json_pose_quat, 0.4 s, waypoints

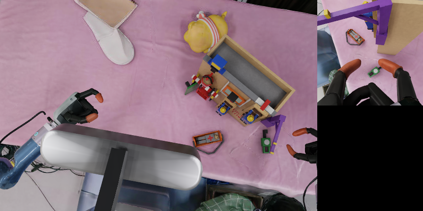R 360 -406 257, 20 61 -77, 93 -37 -5, 32, tips 28 102 117, 23 127 139, 4 69 73, -14 77 67, -32 79 67. L 334 159 311, 9 -91 42, 95 -4 -30, 36, tips -17 92 121, -3 123 150, 7 71 81, 25 77 72, 45 80 77. Camera 228 -36 1111, 18 4 -98, 20 -98 0
{"right": {"position": [0.360, -0.406, 0.257], "rotation": [0.210, -0.784, -0.520, -0.266], "gripper": 0.032, "thumb": [0.028, 0.102, 0.117], "index": [0.023, 0.127, 0.139], "middle": [0.004, 0.069, 0.073], "ring": [-0.014, 0.077, 0.067], "little": [-0.032, 0.079, 0.067]}, "left": {"position": [0.334, 0.159, 0.311], "rotation": [0.520, 0.292, 0.455, -0.661], "gripper": 0.036, "thumb": [-0.017, 0.092, 0.121], "index": [-0.003, 0.123, 0.150], "middle": [0.007, 0.071, 0.081], "ring": [0.025, 0.077, 0.072], "little": [0.045, 0.080, 0.077]}}

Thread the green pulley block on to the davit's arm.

{"right": {"position": [0.323, -0.415, 0.197], "rotation": [0.168, -0.864, -0.408, -0.243], "gripper": 0.045, "thumb": [0.028, 0.100, 0.119], "index": [0.023, 0.130, 0.140]}, "left": {"position": [0.335, 0.159, 0.311], "gripper": 0.040}}
